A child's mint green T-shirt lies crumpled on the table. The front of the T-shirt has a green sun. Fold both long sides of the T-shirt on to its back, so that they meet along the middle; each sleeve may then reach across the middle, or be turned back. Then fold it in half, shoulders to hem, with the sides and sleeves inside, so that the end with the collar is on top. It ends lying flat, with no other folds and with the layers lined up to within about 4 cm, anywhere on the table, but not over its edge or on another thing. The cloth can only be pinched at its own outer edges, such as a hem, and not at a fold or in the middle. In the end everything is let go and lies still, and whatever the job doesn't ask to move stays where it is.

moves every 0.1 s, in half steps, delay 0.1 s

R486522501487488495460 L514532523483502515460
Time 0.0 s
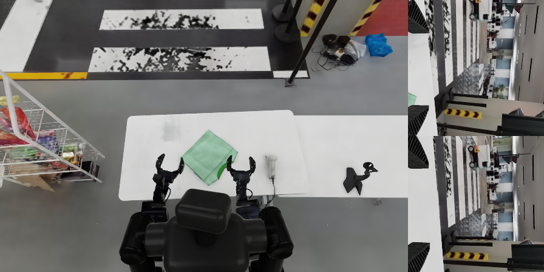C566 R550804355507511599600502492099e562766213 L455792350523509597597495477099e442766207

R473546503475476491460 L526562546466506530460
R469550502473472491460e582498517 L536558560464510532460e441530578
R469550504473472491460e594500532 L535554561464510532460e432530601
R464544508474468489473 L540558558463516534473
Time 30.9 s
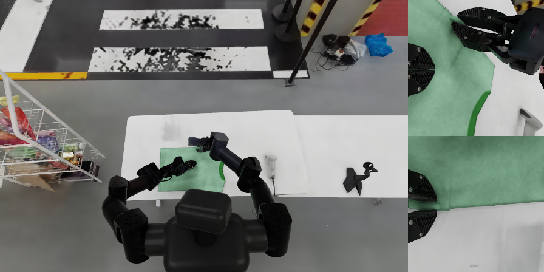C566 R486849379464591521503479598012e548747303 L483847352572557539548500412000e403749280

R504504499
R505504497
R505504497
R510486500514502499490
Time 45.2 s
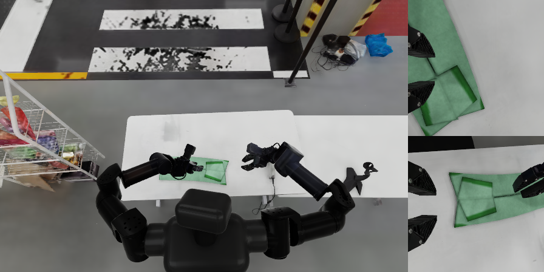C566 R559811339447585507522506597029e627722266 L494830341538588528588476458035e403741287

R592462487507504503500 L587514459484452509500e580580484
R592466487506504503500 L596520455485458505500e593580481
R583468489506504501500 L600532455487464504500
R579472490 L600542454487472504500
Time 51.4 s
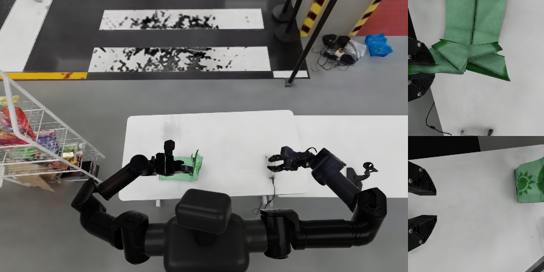C566 R588799335445582516526499597029e633697256 L476798326552585509585448501012e382733268

L454502506
L455510504501502496490
L449514499502504490490
L428522503501502492490
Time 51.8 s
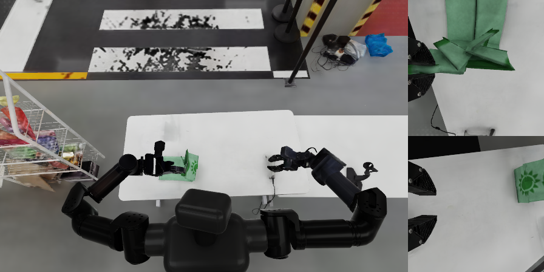C566 R588799335445582516526499597029e633697256 L465800326557582509582443499012e378728263

L435528500501502492490
L439534501501502492490
L443534498499502492490e498506487
L447538502501502492490e502512490
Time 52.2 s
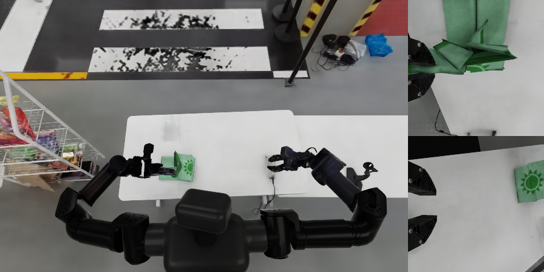C566 R588799335445582516526499597029e633697256 L452807325562579507579439496012e376725259

L450542507504502491490
L460536505501502492490
L462540507501502494490
L462548509503502493490
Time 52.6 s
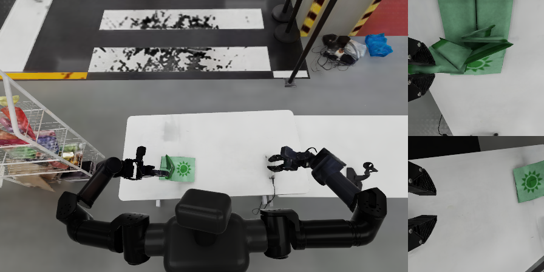C566 R588799335445582516526499597029e633697256 L442816325566575507575434493012e377727259

L472538507
L474540509503502496490
L470546517505504495490
L469552523
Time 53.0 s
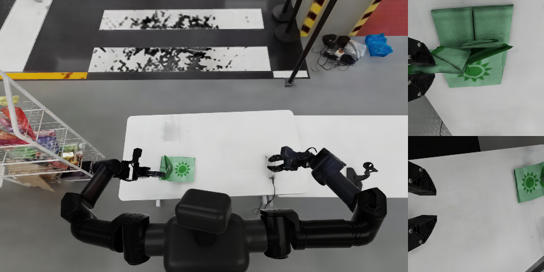C566 R588799335445582516526499597029e633697256 L435825326568573507573432491012e379731261

L477544526504500499490
L490524521
L491522517
L493524517504502501490
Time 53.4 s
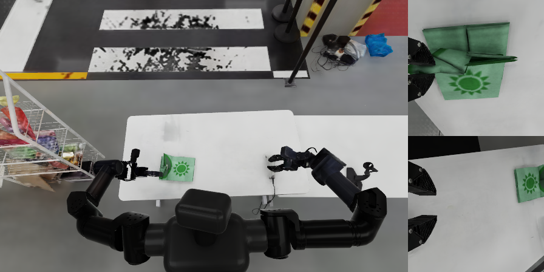C566 R588799335445582516526499597029e633697256 L432832330569572508572432490012e382735264

L491526517
L494516511
L500510510
L499508514
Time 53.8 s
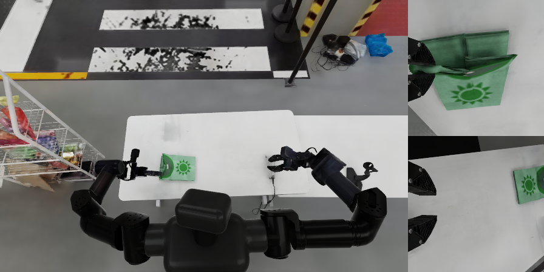C566 R588799335445582516526499597029e633697256 L429837331568573509573433489012e384737266

L500510512504500499490
L500510512
L501512508
L502512509502502500490
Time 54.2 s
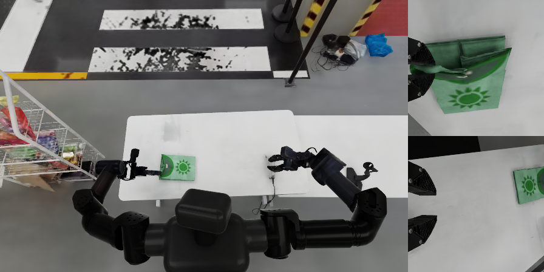C566 R588799335445582516526499597029e633697256 L429839332569572510573432488012e385738267

L500506510
L501504504502500502519
L500504502500500502519
L504500501500500500516
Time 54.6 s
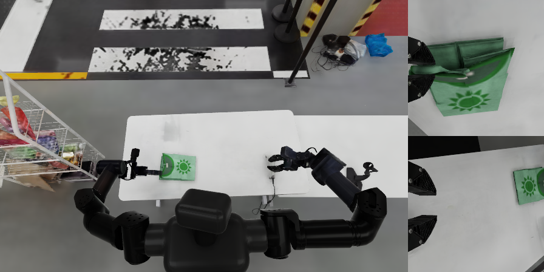C566 R588799335445582516526499597029e633697256 L428840333568573510573433487023e386739267

L505496505502500500506
L507496505
L501498504
hold
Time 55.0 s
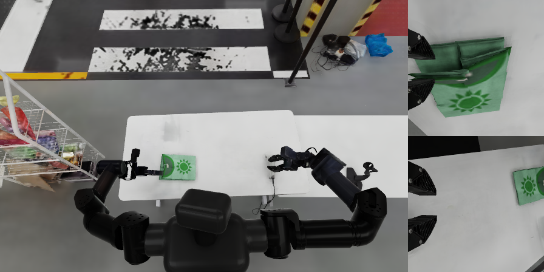C566 R588799335445582516526499597029e633697256 L429840333568573510573433487029e386739267

hold
hold
hold
hold
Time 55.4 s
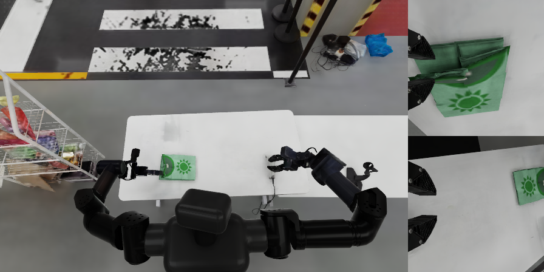C566 R588799335445582516526499597029e633697256 L429840334568573510573433487029e386739267

hold
hold
hold
L484482501
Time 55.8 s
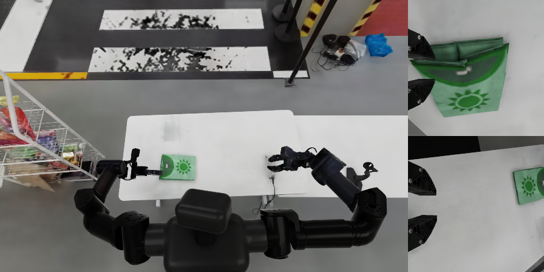C566 R588799335445582516526499597029e633697256 L429840334568573510573433487029e385738267

L467464502499500504500
L460440505501500518511
L472426507503500529511
L487406506504502531508
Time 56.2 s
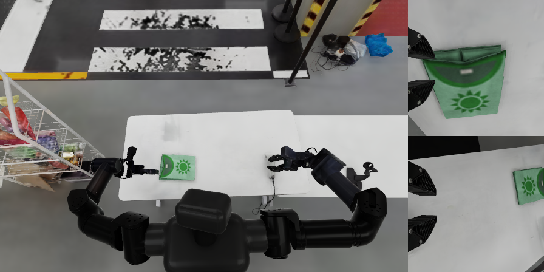C566 R588799335445582516526499597029e633697256 L422830334558581511581443488036e380731264

L491400502504502531500
L493398503504504531500
L495398503502502531500
L499436504503502517500
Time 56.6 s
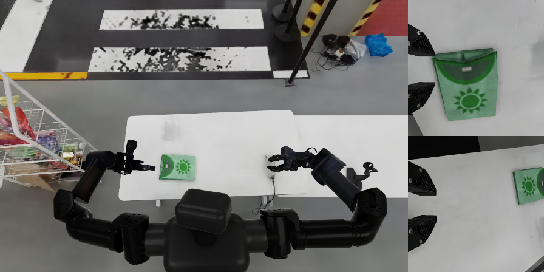C566 R588799335445582516526499597029e633697256 L420811334538592511592464487039e375723261

L499476504
hold
hold
hold
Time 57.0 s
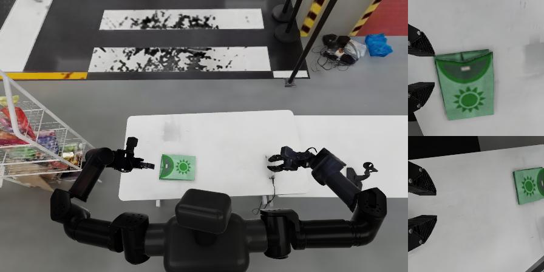C566 R588799335445582516526499597029e633697256 L420808334536592512593466486039e375721261

hold
hold
hold
hold
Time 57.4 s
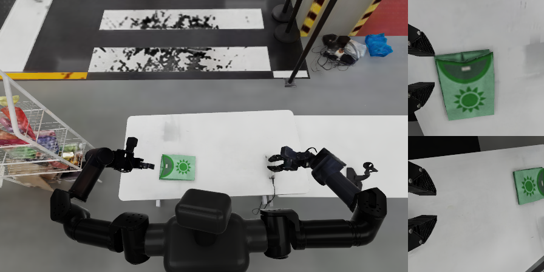C566 R588799335445582516526499597029e633697256 L420808334536592512593465486039e375721261

hold
hold
hold
hold
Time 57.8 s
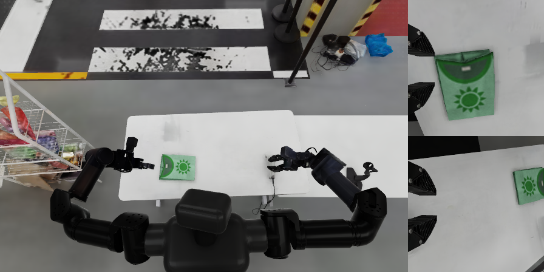C566 R588799335445582516526499597029e633697256 L420808334536592512593465486039e375721261

hold
hold
hold
hold
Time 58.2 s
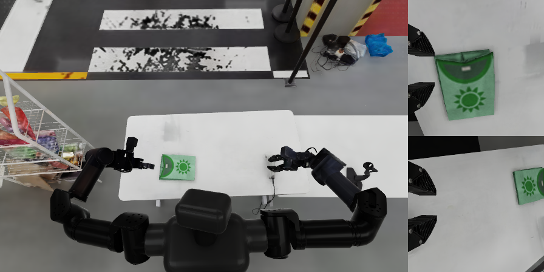C566 R588799335445582516526499597029e633697256 L420808334536592512593465486039e375721261

done
